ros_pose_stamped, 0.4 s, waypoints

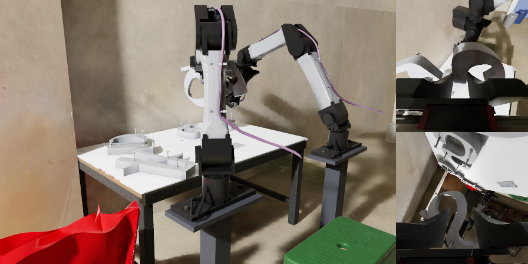R 415 -138 152, 8 83 -56, -85 -23 -47, 59. L 379 -88 217, 48 -86 -20, -88 -47 -9, 34. Camera -538 835 378, 71 -65 -26, -67 -74 0
right_pose: {position: {x: 0.4151, y: -0.1377, z: 0.1519}, orientation: {x: -0.760, y: 0.449, z: 0.197, w: 0.427}}
right_gripper: {position: 0.0588}
left_pose: {position: {x: 0.3791, y: -0.0876, z: 0.2173}, orientation: {x: 0.649, y: -0.422, z: 0.559, w: 0.296}}
left_gripper: {position: 0.0340}

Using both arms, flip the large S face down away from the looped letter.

right_pose: {position: {x: 0.4021, y: -0.1058, z: 0.1519}, orientation: {x: -0.776, y: 0.420, z: 0.213, w: 0.419}}
right_gripper: {position: 0.0587}
left_pose: {position: {x: 0.3764, y: -0.0903, z: 0.2173}, orientation: {x: 0.648, y: -0.425, z: 0.558, w: 0.298}}
left_gripper: {position: 0.0180}
